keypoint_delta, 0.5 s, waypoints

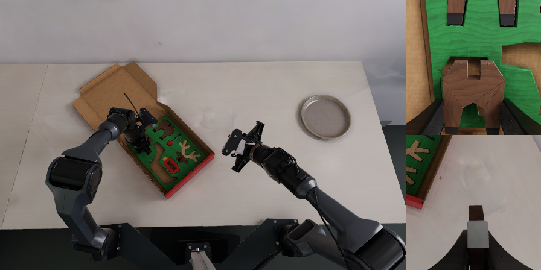R 114 777 291, -31 77 56, 46 -40 79, 10. L -238 917 331, 1 100 -1, 68 -1 -74, 51. Camera 956, 0 93 37, 100 0 0

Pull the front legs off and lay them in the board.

R491521507489472531467468513 L499503499471501532526499473
